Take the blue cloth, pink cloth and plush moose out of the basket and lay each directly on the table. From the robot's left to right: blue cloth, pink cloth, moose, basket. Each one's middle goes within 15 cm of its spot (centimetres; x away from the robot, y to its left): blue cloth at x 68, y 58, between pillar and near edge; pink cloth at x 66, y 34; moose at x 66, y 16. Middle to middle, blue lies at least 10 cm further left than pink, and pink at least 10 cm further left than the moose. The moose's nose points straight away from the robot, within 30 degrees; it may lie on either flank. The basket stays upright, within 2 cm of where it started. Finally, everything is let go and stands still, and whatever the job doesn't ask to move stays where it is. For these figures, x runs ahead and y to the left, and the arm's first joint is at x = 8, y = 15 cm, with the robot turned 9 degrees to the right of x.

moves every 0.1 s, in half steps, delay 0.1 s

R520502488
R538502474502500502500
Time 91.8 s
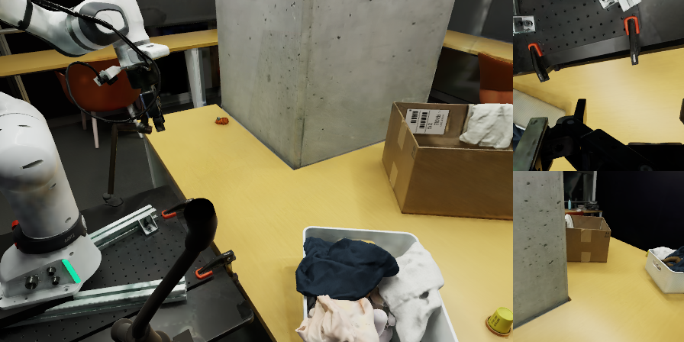C534 R440610460523596484476522595089e356508380

R563504459503500504500
R583504447
R591506444503498504500
R591508444503496506500
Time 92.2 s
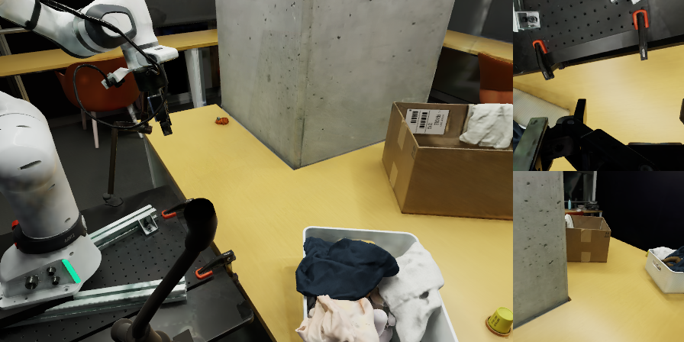C534 R447611454521596484477521595089e357507380

R591508444503496506500
R591508444503496504500
R571506458
R569506458503496504500
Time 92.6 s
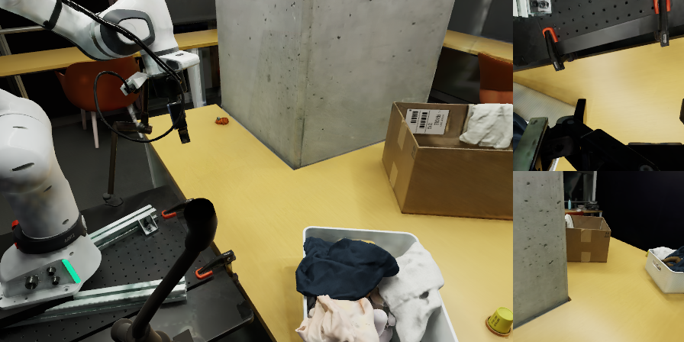C534 R459612446519597486476518595089e360506383

R575506457503496504500
R586504449503496504500
R572502460
R576500461503496504500
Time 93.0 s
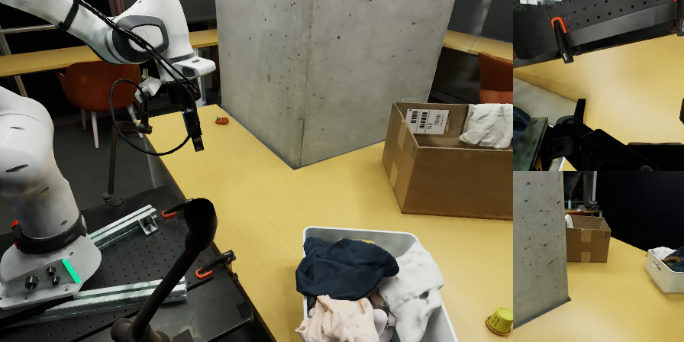C534 R468613440517598487475517595089e365504386

R582500460
R591500452503496504500
R576500461
R579502458
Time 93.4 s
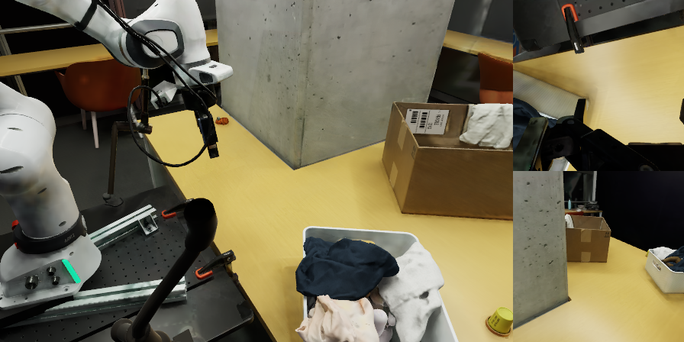C534 R477614433515598489475515596089e371502388

R583502457503496504500
R592502452503496504500
R578500459
R581502456503496504500
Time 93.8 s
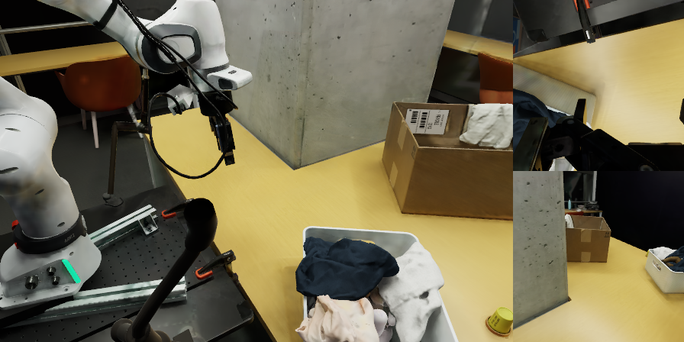C534 R486614427513599491474513596089e378500390

R585502455
R594502449503496504500
R577502457
R581504456
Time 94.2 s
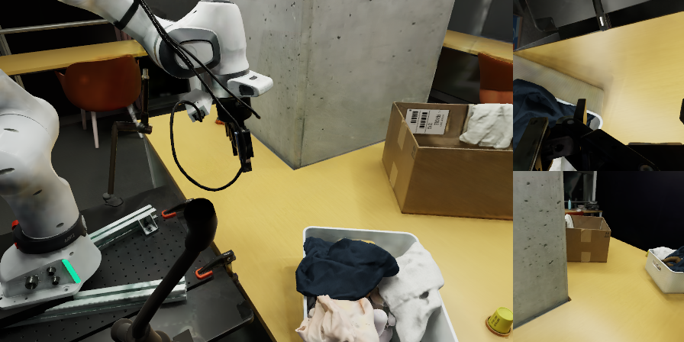C534 R496615421511599492473510596089e386499391

R585504453500496502500
R594504447501496504500
R579502454
R582504451
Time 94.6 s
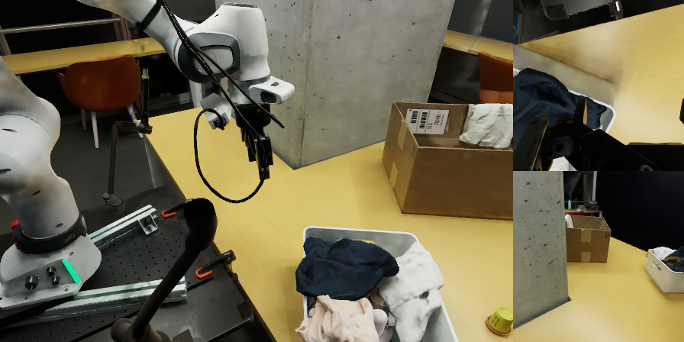C534 R506615415510599493473509596089e395499392

R582504451503496504500
R589504446503496504500
R575502457
R575504457503498506500
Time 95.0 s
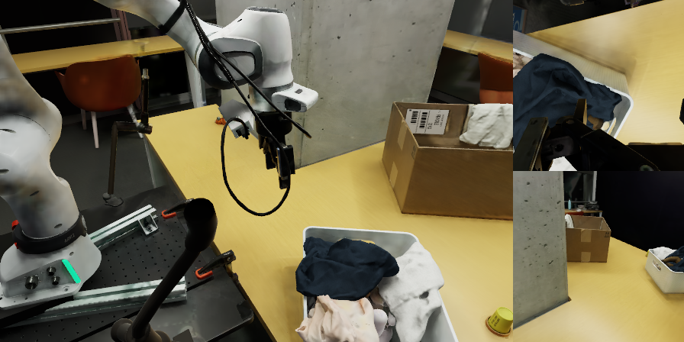C534 R516616408509599494472509596089e404500392

R579504456505498507500
R586502451505498507500
R569500458503498507500
R571502456503498507500
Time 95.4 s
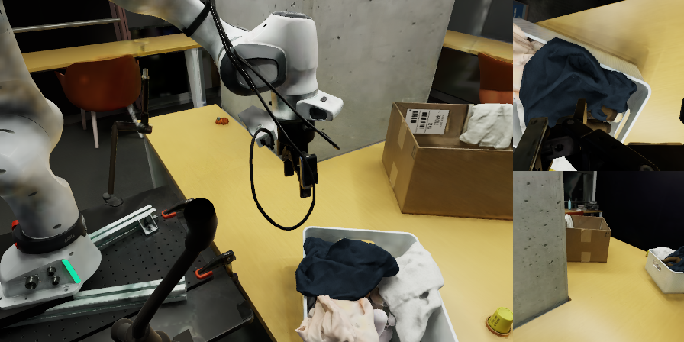C534 R526617401508600495472507596089e413502392

R575502457505498507500
R584502451505498507500
R569500458505498507500
R573504457505498507500
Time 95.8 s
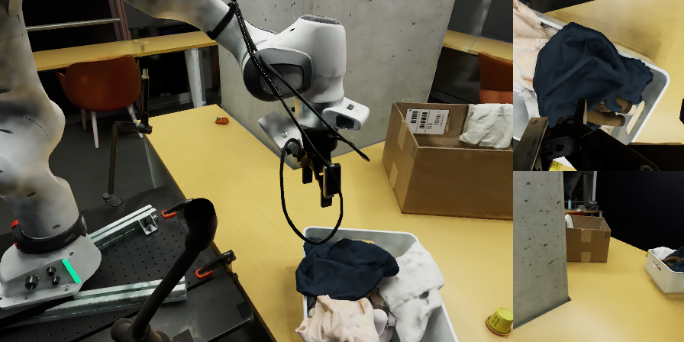C534 R536618395506600496471505596089e422505392

R577506457505498507500
R584508451506496509500
R570506460505496507500
R568524460505498507500
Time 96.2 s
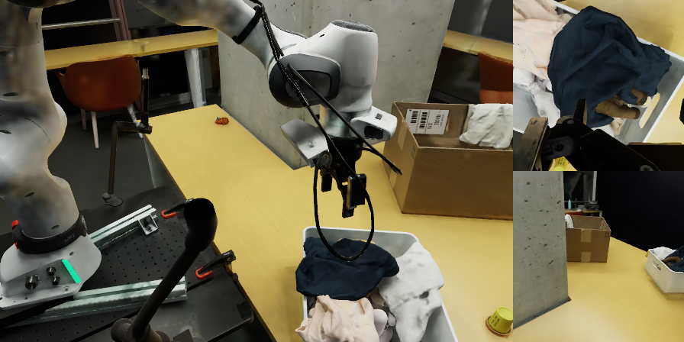C534 R545619389503600497471504596089e431509391

R566540463505498507500
R568554462505498507500
R554542471505498505500
R541556478
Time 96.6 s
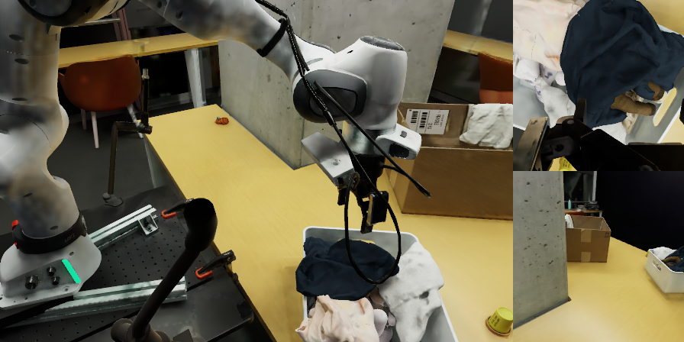C534 R553625383501600498471502596089e440515390

R530564486
R525568491
R525562493
R523554493
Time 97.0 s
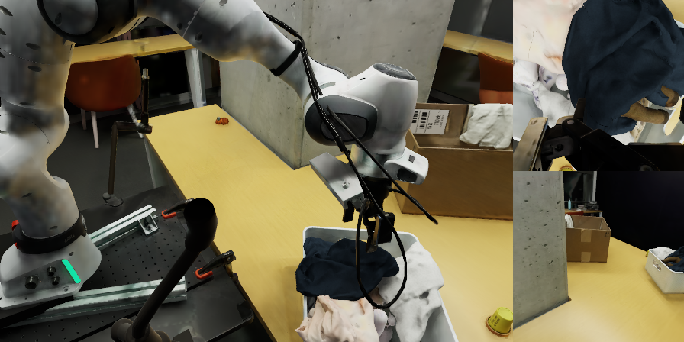C534 R555635381498600499471501596089e447520390

R519544494
R517534495
R518526497
R516522497
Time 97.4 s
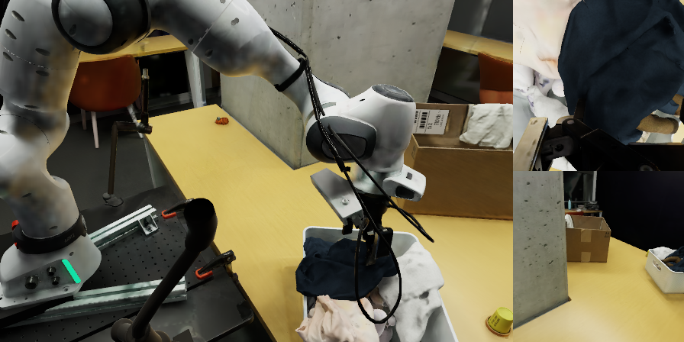C534 R556643381498600498471501596089e451523390

R516518497
R516516497
R514516497
R514516497
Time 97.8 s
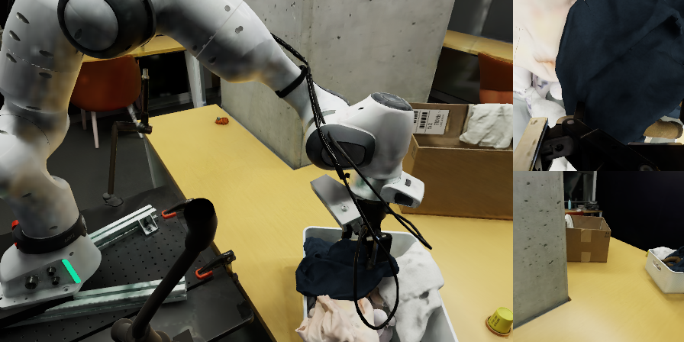C534 R556646381498600498471501596089e452525390

R514512497
R514508499
R514502499
R514500499
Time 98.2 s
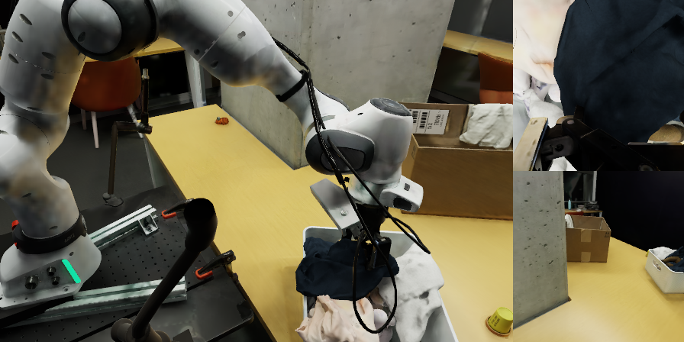C534 R556648381498600498471501596089e453526390

R514498499
R514498499
R512498498
R508500498
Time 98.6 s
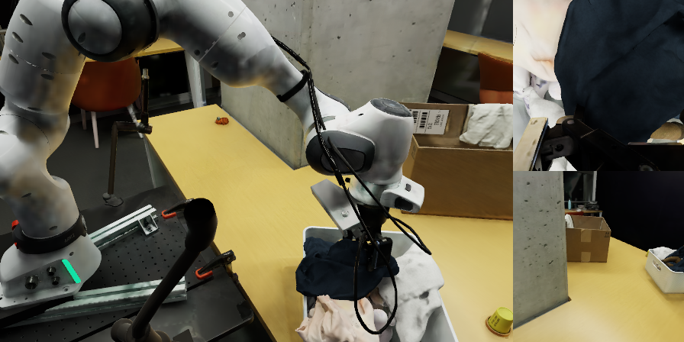C534 R557648381499600499470500595089e453526389

R504500501
hold
hold
hold
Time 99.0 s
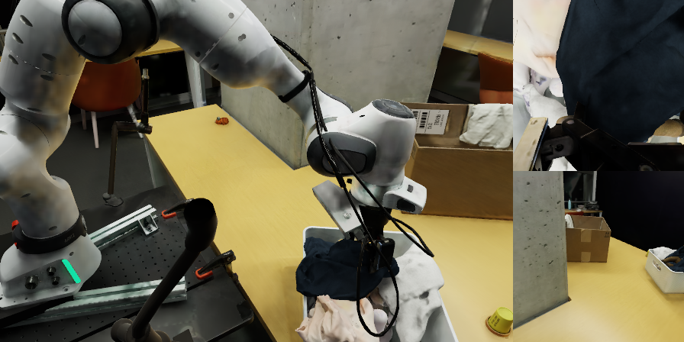C534 R558648381500600500470500595089e453526389

hold
hold
hold
R500500498500500500460
R500500498500500500460
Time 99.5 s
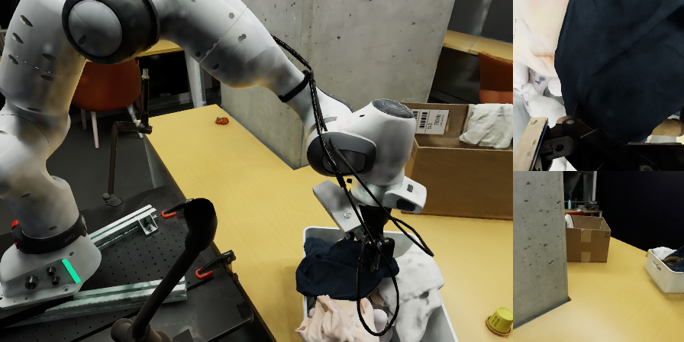C534 R558648381500600500470500595087e453526389

R500500498500500500460
R500500498500500500460
R500500498500500500460
R500500500500500500460
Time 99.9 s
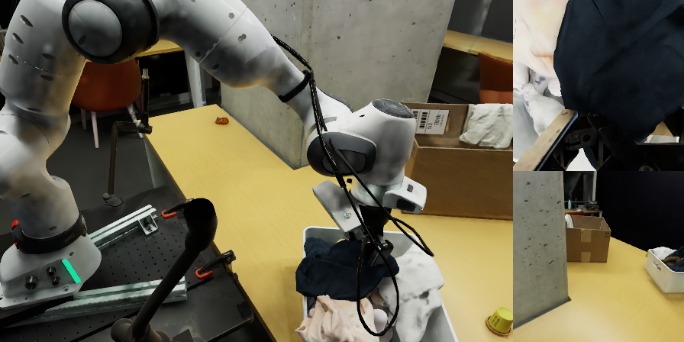C534 R558648381500600500470500595051e453526389

R500500500500500500460
R498500500500500500463
R498500500500500500473
R498500500500500500483
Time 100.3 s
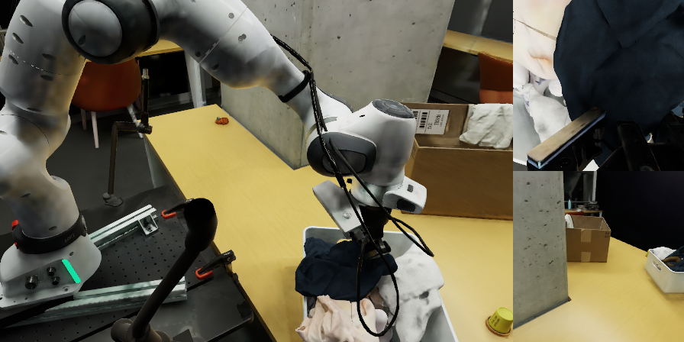C534 R558648381500600500470500595017e453526389

R498500500500500500484
R498500500500500500484
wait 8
R498480500
R498460500
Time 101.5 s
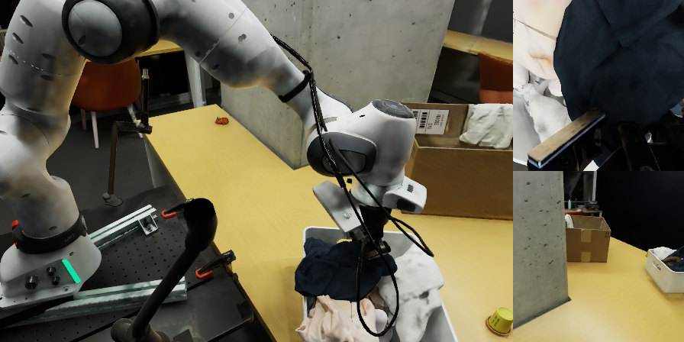C534 R558648381500600500470500595016e453526389

R498422500
R498386500
R492358500
R490342500
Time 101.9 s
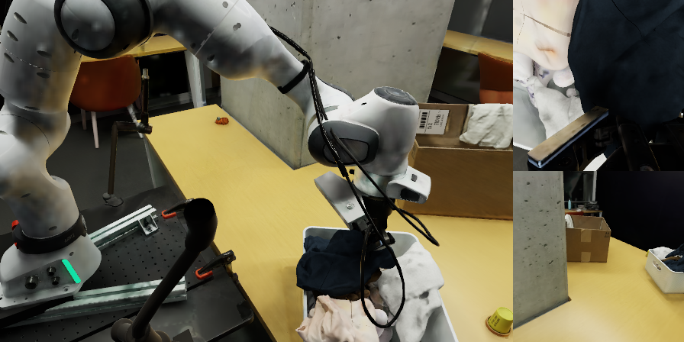C534 R560640381501600501470500595016e451523389

R487338498
R487340496
R482346503
R480350510497500505490
